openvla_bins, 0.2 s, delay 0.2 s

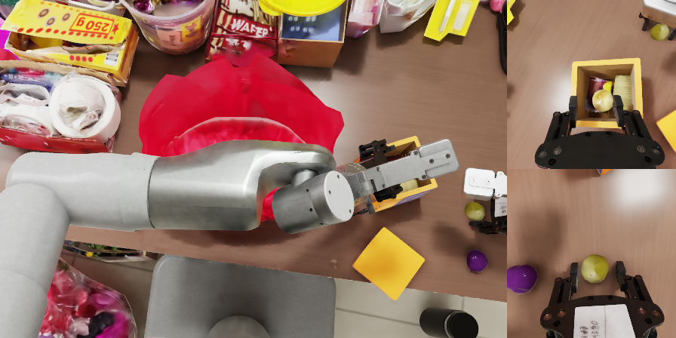R 398 70 870, -30 17 94, 17 -96 23, 45. L 216 -7 778, 59 -19 78, 33 94 -2, 42. Camera 865, 2 -23 -97

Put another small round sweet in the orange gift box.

128 128 127 128 127 127 132 96 115 101 115 129 128 200
